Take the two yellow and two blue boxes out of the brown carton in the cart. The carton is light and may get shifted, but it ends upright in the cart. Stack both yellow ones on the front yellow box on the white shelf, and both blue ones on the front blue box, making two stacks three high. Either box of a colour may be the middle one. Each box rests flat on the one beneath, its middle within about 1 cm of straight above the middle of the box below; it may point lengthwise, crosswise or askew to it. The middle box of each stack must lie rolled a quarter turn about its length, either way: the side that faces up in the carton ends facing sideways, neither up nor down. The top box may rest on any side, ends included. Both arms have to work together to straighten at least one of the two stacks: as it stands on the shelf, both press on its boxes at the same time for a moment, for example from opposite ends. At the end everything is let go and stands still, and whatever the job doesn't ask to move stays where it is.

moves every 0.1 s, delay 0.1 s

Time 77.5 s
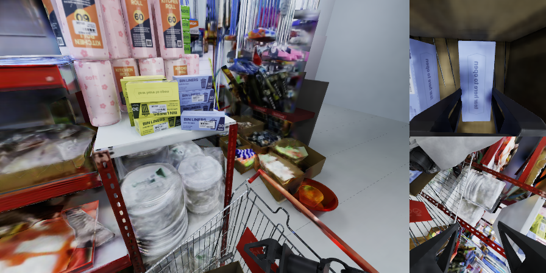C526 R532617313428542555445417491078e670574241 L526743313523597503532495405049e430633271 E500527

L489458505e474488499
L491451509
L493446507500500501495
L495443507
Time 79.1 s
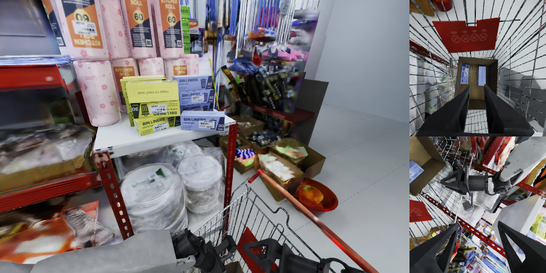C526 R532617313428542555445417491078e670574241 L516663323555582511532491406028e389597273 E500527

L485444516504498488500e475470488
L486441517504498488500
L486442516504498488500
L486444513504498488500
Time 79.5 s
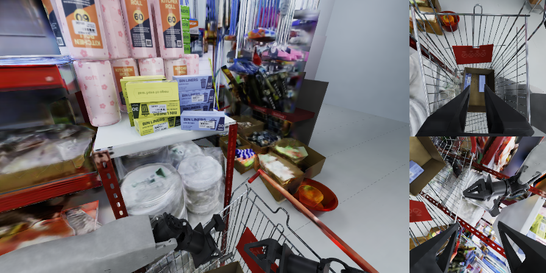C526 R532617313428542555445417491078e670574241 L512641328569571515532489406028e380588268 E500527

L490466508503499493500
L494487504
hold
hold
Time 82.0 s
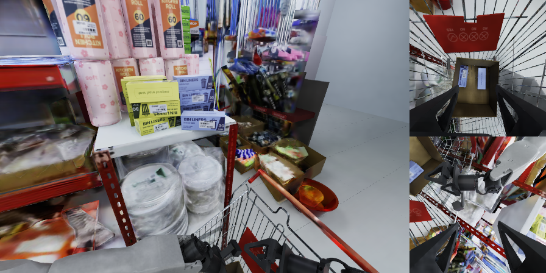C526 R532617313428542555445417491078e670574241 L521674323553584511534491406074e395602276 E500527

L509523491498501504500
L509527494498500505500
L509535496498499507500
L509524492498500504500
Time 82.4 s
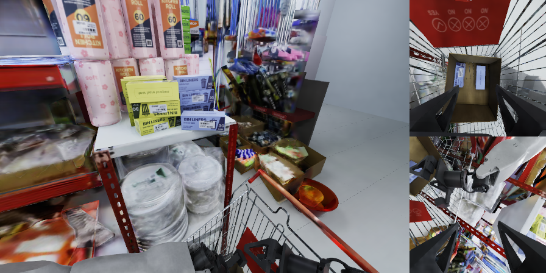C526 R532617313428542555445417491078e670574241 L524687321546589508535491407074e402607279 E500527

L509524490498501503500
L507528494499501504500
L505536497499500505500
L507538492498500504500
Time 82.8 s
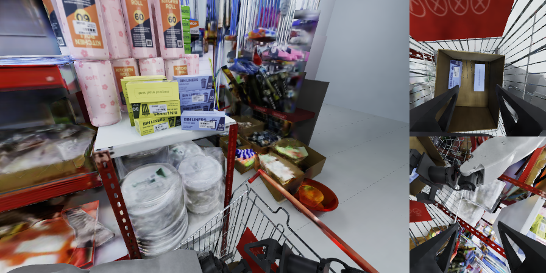C526 R532617313428542555445417491078e670574241 L527696319542591506534490407074e408612280 E500527

L508537491
L506535493499500502500
L503536495e515520489
L503535496e514521486
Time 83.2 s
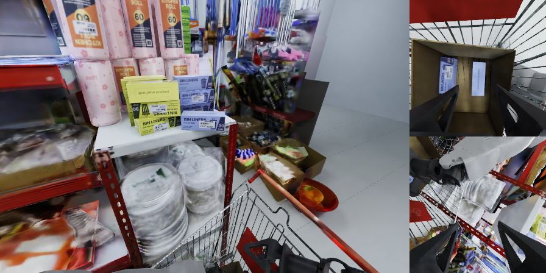C526 R532617313428542555445417491078e670574241 L529713317537593505534491406074e415618279 E500527

L503534492
L502523492
L501517496
L501515499e507511490
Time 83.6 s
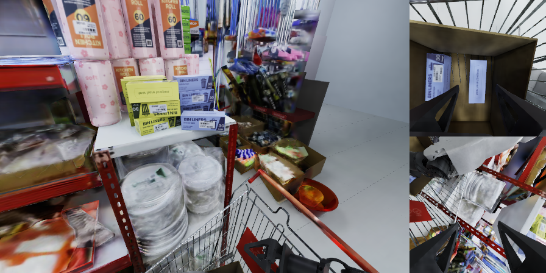C526 R532617313428542555445417491078e670574241 L530724314538593504534490407074e419624275 E500527

L501515500e507512489
L501515495
L500514491
L501509496
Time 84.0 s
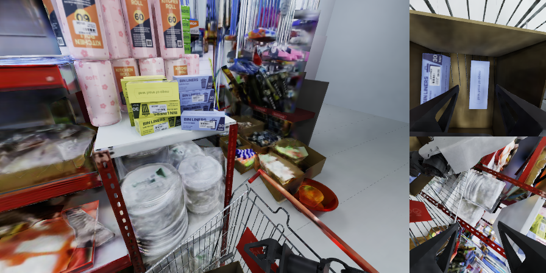C526 R532617313428542555445417491078e670574241 L530728315538593504535490407074e421627273 E500527

L500507500
L500507501e504507492
L500507499e504508491
L500508495
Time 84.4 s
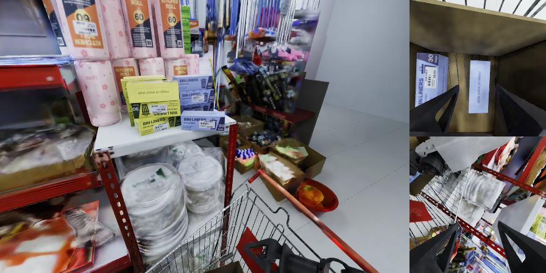C526 R532617313428542555445417491078e670574241 L530731316538592506534491407074e423629271 E500527

L500505494
L500501498
hold
hold
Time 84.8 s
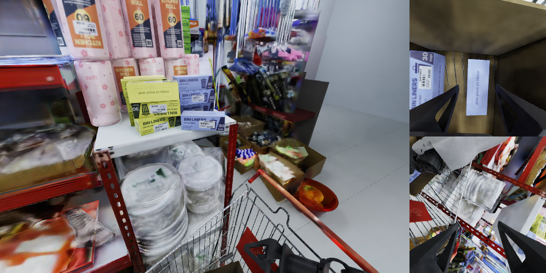C526 R532617313428542555445417491078e670574241 L530733314538593504534490407074e424630270 E500527

hold
L500504500500502500500
L501509500500504500500
L501513500501503500500
L502512502
L503513501e510509491
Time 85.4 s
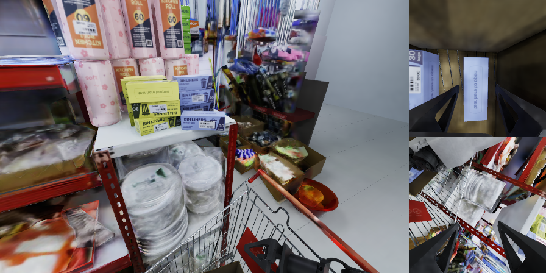C526 R532617313428542555445417491078e670574241 L530738313538592503531490405074e426631270 E500527

L502515499e510511488
L502519493
L501520490
L501511496499501500460
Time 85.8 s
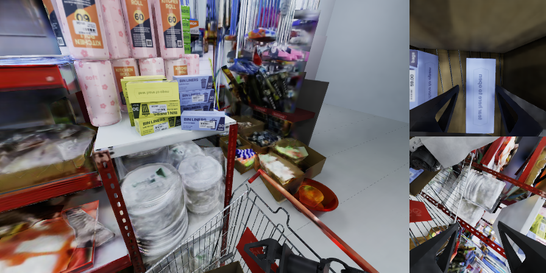C526 R532617313428542555445417491078e670574241 L530743314538592504531491405074e429634268 E500527

L502502500500501500460
L501498501500500500468e501502496
L501498501500500500484e501502496
L501498501500500500484
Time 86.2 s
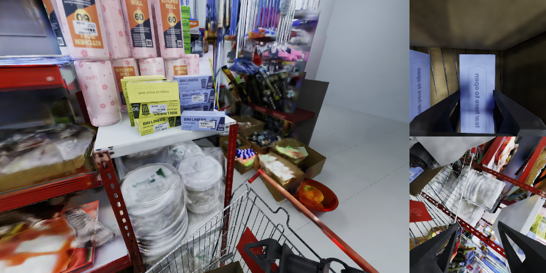C526 R532617313428542555445417491078e670574241 L531745313538592503530491405047e430635267 E500527

L500500498500500500484
L501498500
L501498501
L498495501
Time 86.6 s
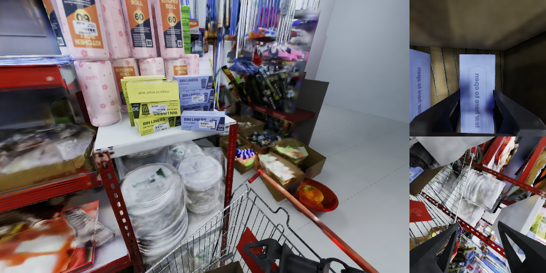C526 R532617313428542555445417491078e670574241 L530746313538592503530491405047e430635267 E500527

L496493500
L496478501
L493466504
L493455506
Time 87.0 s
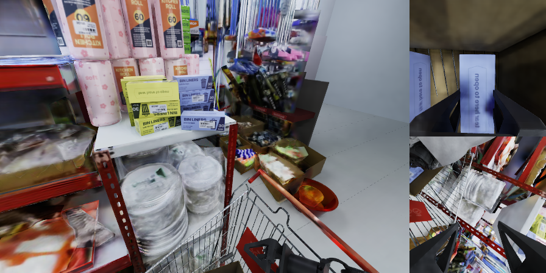C526 R532617313428542555445417491078e670574241 L531741311538592501530489405047e428634266 E500527

L493449513
L496444513
L497444511
L497444508
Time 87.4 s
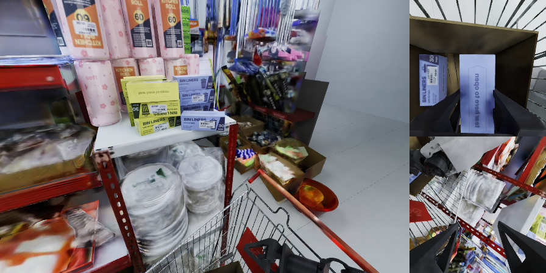C526 R532617313428542555445417491078e670574241 L529722313538592501530489405047e419629268 E500527

L497444509
L497464507
L498485506
L497499502
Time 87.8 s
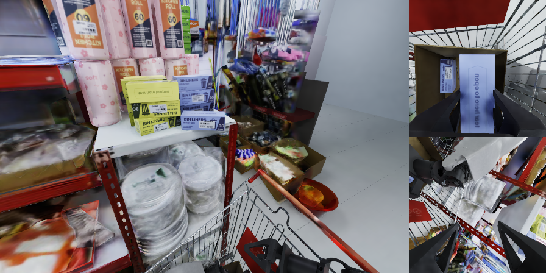C526 R532617313428542555445417491078e670574241 L529705316539592502530490405047e413624270 E500527

L498501499
hold
hold
hold
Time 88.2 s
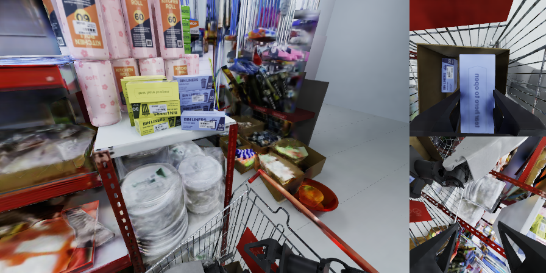C526 R532617313428542555445417491078e670573240 L528706316538592503530490405047e413623271 E500527

hold
R505499500 L498487502500501500490
R509498499 L496476505501503500490
R515498500 L495465508501504500490
R517498500 L494458515503504499490e486468523
R517498501 L493456515503504499490e485464525
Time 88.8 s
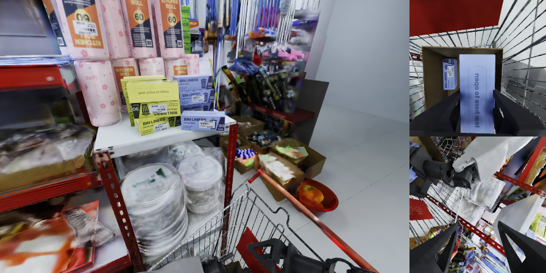C526 R536616313427542555445417491078e671571237 L527696316538592500526490404047e410619274 E500527

R512499501 L494467512502504499490
R512499501 L495466515503503499490
R514498500 L495465512502504500490
R517497500 L495460508501505499490e489468517
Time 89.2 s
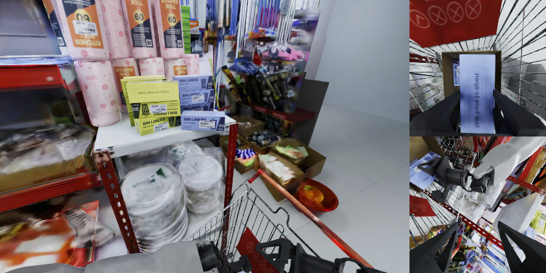C526 R540616312427542554445417490078e673568232 L525685319539592500521491403047e405609280 E500527

R514498501 L496468510502503499490e492471516
R513498502 L495465516503502499490
R514498501 L495463513503504500490
R516497501 L494459509502505500490
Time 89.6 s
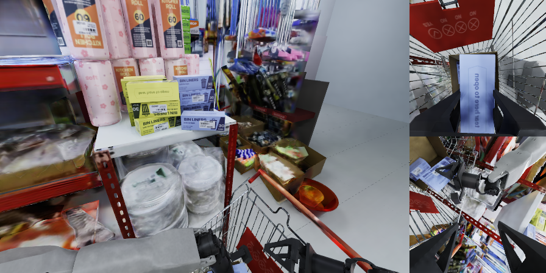C526 R545616312427542554445417490078e674565227 L523673322540592498516491402047e402600284 E500527

R514498501 L496470509502503500490
R507498501 L495469511502503499490
R502498501 L494466509502504499490e492470510
L493460509502504499490e491465511
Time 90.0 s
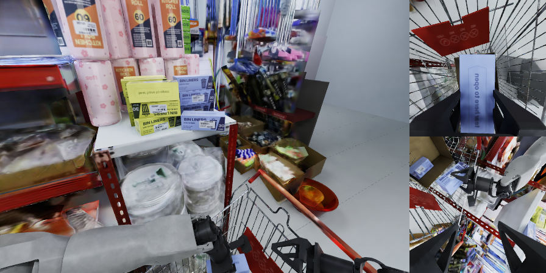C526 R549616313428542555444417491078e675563224 L521662323540592496511492401047e400592287 E500527

L496465513503503499490
L497465513503503499490
L496465509502504499490
L495461508502505499490
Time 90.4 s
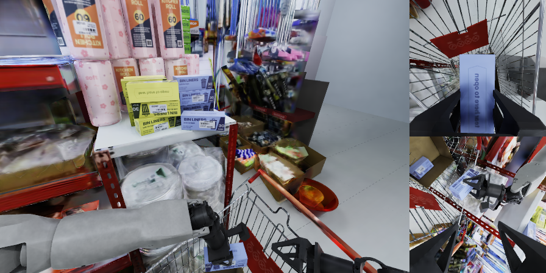C526 R549616313428542555444417491078e675563224 L519650326540591496506493400046e397582290 E500527

L496468511503503499490
L496467511503503500490
L496465508502504500490
L495460508502505499490
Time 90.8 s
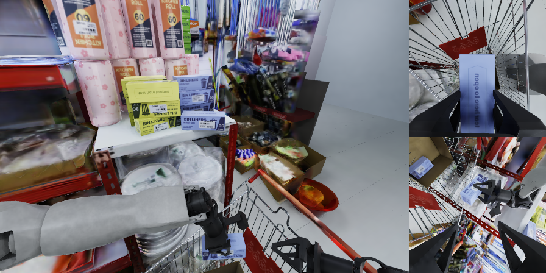C526 R549616313428542555444417491078e675563224 L517638328540591495501494400046e395574291 E500527

L496467511503503499490
L495468511502502499490
L495465508501504499490
L494460509502504499490
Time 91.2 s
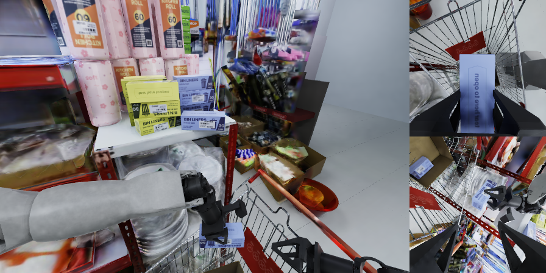C526 R549616313428542555444417491078e675563224 L515627331541591493495494400046e394566292 E500527

L496467512504503499490
L496468510503503499490
L495466507501504500490
L494461509502504500490
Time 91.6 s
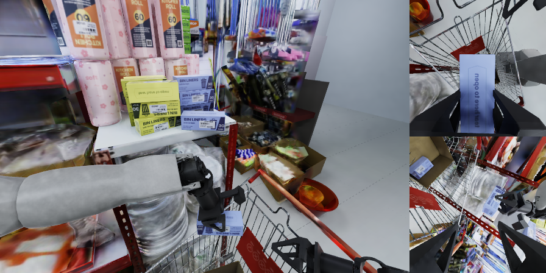C526 R549616313428542555444417491078e675563224 L514616333541591493491497400046e393559292 E500527

L496466512503502499490
L496467511503502499490
L495466509502503499490
L494461509502504499490e498483499
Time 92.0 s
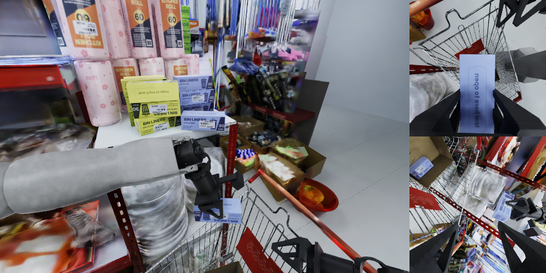C526 R549616313428542555444417491078e675563224 L512604335541591492486498401046e392552292 E500527

L496468510503503499490e499488499
L496469510502502499490
L495469507501503500490
L494460509502503499490
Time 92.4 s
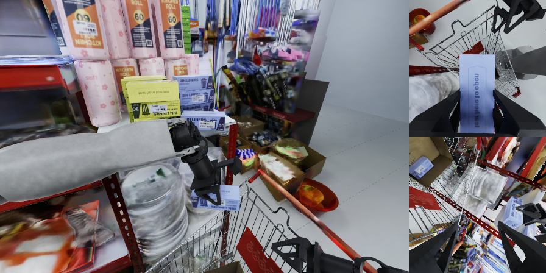C526 R549616313428542555444417491078e675563224 L510593338542590492482499402046e392547292 E500527

L497466509503502499490
L497466508
L496465507501502499490
L495460508502502499490
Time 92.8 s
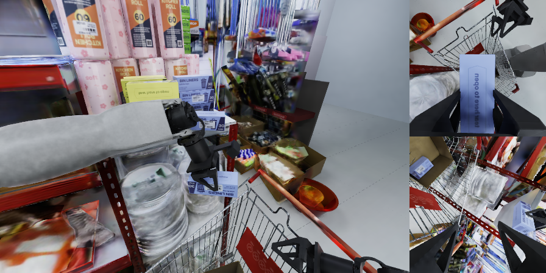C526 R549616313428542555444417491078e675563224 L508580340542590491479500402046e392541292 E500527

L497467508503501499490
L498467506
L498465505501501499490
L497460507
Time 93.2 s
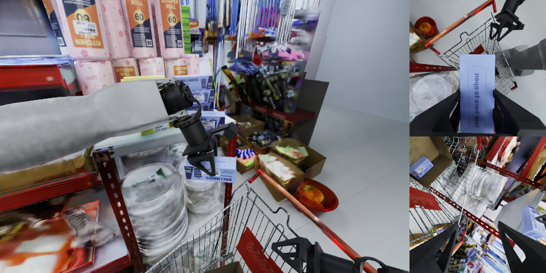C526 R549616313428542555444417491078e675563224 L506569343543590492478501402046e392535291 E500527

L499466506503501499490
L500467504503500499490
L499465503502499499490
L499458505502498498490
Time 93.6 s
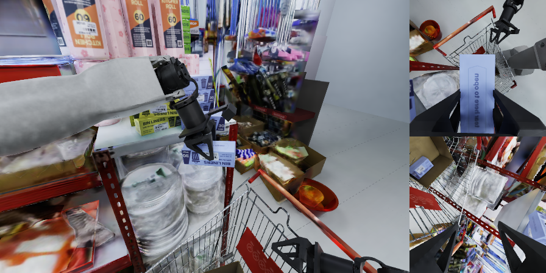C526 R549616313428542555444417491078e675563224 L506557344544590494478504403046e393530290 E500527

L500465504
L501467502501497499490
L502466500500494499490
L502459501501493499490
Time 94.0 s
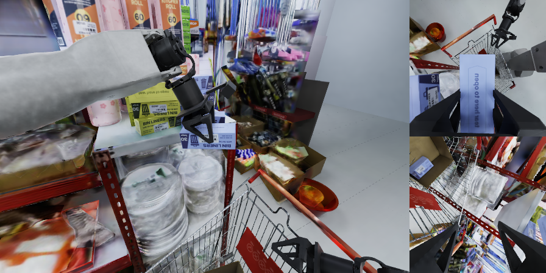C526 R549616313428542555444417491078e675563224 L505546345545589496482505402046e393525290 E500527

L501466500502496499490e502475493
L500467503501494500490e503472492
L499466506501492501490
L500463507501491500490
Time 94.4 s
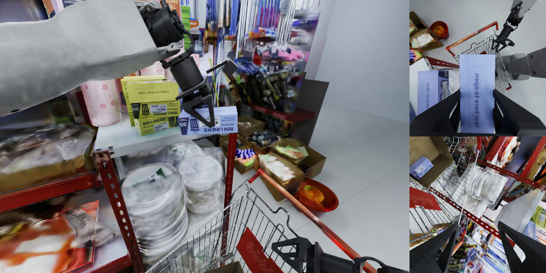C526 R549616313428542555444417491078e675563224 L505534346546589500490504401046e394518288 E500527

L501469504501494500490
L498486507499495502490e506479496
L496498511499495504490e507481497
L496501511499496505490
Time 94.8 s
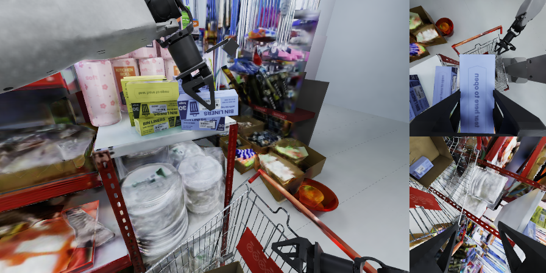C526 R549616313428542555444417491078e675563224 L504527348544590503499503400046e396511287 E500527

L499496508500497503490
L499497507499497502490
L498498507499497502490
L497499507499497503490
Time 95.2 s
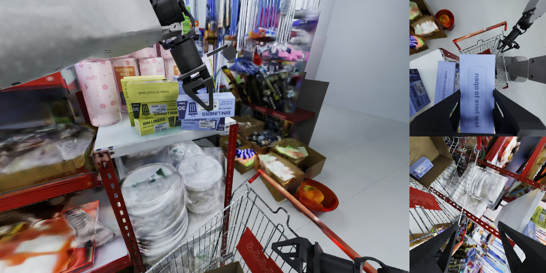C526 R549616313428542555444417491078e675563224 L503529352540592503504501400046e399508287 E500527

L498499507499498503490
L499496505500498502490
L500495503
L500494500
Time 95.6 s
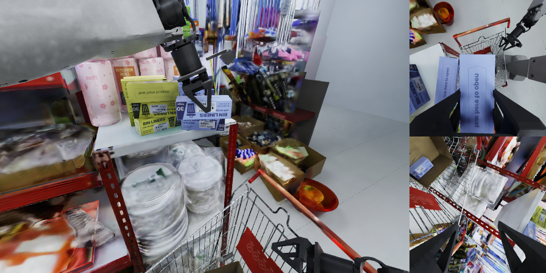C526 R549616313428542555444417491078e675563224 L502530354537593502506500400046e400507287 E500527

L501495500
L500495500
L500496500
L501496500
L500496500
L500497500
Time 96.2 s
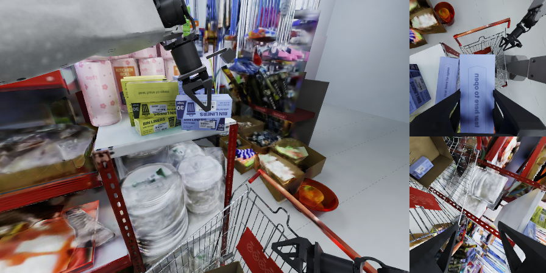C526 R549616313428542555444417491078e675563224 L502529354537593503507500400046e400506287 E500527

hold
hold
hold
L503500508
L506500516
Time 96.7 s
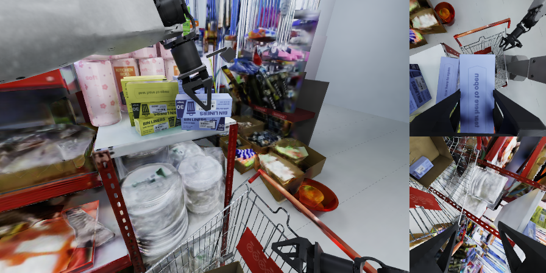C526 R549616313428542555444417491078e675563224 L502529355537593503507501400046e401506287 E500527

L509502526
L511504532499500500490
L508505525
L504507526e515509515
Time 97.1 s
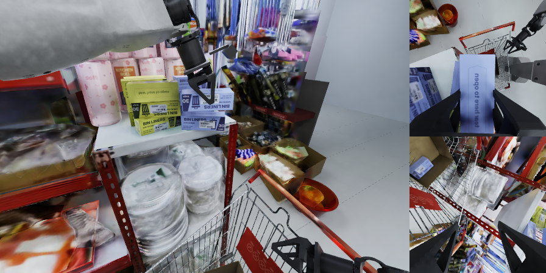C526 R549616313428542555444417491078e675563224 L505528365537593504509501400046e407505292 E500527

L501506530e516511516
L498504527
L495509518
L494510511
